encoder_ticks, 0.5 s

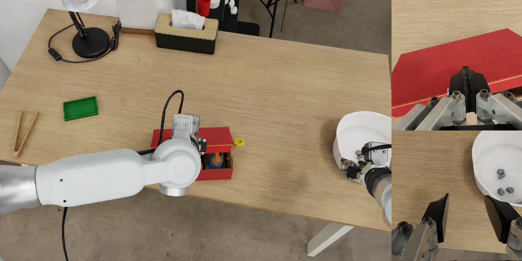R joints 90 21 -120 103 130 -41 28, 583 -381 232, 61 2 -79, 3 -100 0, 43. L joints 135 64 -108 -98 -153 12 -71, 609 34 192, 58 0 -82, 2 -100 1, 0. Camera 170 -43 1049, 48 7 -88, 15 -99 0
3071,2290,678,3217,3524,1583,2366,43,3584,2772,820,937,307,2182,1242,0

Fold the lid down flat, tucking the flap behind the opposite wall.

3071,2290,678,3217,3524,1583,2366,44,3637,2775,854,893,358,2110,1255,0
